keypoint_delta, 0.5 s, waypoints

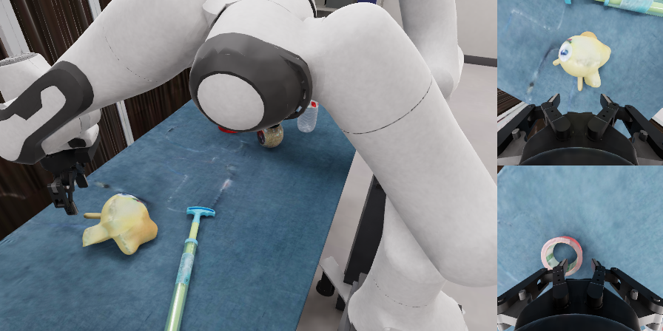R -25 578 1126, 1 100 0, 88 0 47, 50. L -397 531 564, 0 100 1, 13 1 -99, 85. Camera 662, 0 61 79, 100 0 0

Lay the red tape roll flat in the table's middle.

R500551502496499500504499504 L503497498500500496499500505
